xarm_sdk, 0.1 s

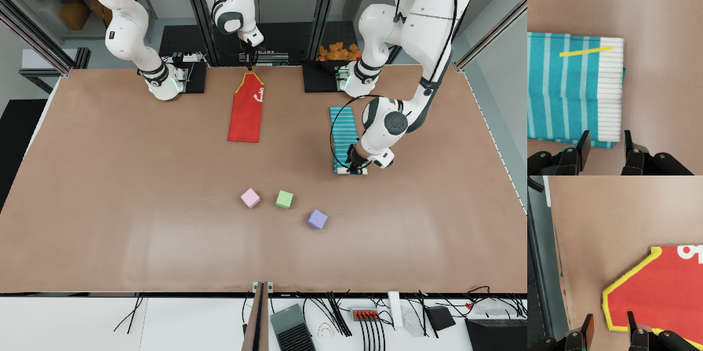R -131 -61 68, -1 1 -100, 100 -6 -1, 40. L 480 400 74, 0 -1 -100, 100 2 0, 40. Camera 824 29 937, -33 -2 -94, 0 100 -2
right.set_servo_cartesian([-130.5, -61.5, 67.9, -179.5, -0.8, 86.3])
right.set_gripper_position(377)
left.set_servo_cartesian([480.4, 399.6, 73.6, -179.9, 0.5, 91.0])
left.set_gripper_position(378)

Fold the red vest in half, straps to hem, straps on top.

right.set_servo_cartesian([-136.3, -57.4, 62.1, -180.2, -0.2, 86.3])
right.set_gripper_position(380)
left.set_servo_cartesian([483.5, 400.5, 73.0, -179.8, 0.2, 91.5])
left.set_gripper_position(383)
